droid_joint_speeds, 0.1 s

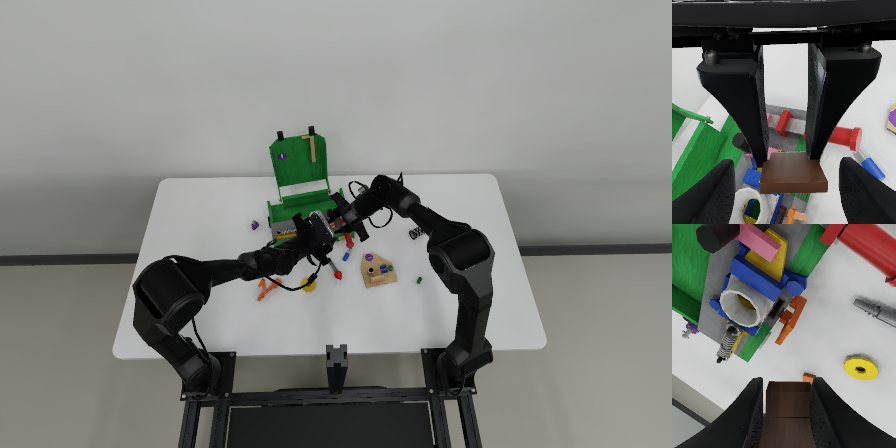R joints 25 115 -83 40 53 51, 354 -18 145, 0 58 -82, -74 -55 -39, 24. L joints -45 98 -47 -29 -15 53, 334 7 158, 65 -50 -57, -75 -54 -39, 54. Camera -126 -9 991, 50 -1 -87, -2 -100 1

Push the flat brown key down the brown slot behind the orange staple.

[0.00, 0.00, 0.00, 0.00, 0.00, 0.00, 1.00, 0.06, 0.01, 0.00, 0.19, 0.02, -0.16, 0.49]
